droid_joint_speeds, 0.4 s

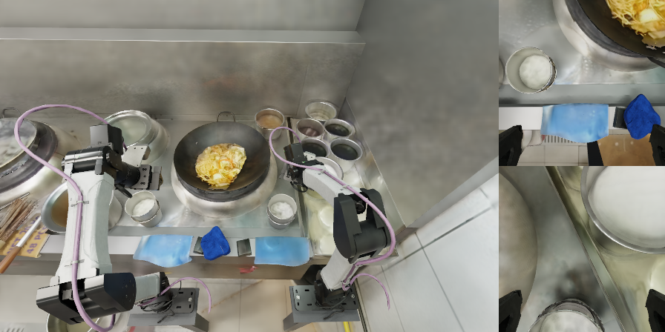R joints 13 97 67 -31 22 34, 412 -228 196, 53 -26 -81, -45 -89 -1, 87. L joints 12 74 90 -79 7 12, 276 299 366, 46 -2 -89, -3 -100 1, 90. Camera -128 -9 917, 64 -2 -77, -2 -100 1

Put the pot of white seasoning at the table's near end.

[0.16, 0.16, 0.19, -0.21, -0.10, 0.04, 0.04, 0.00, 0.00, 0.00, 0.00, 0.00, 0.00, 0.00]
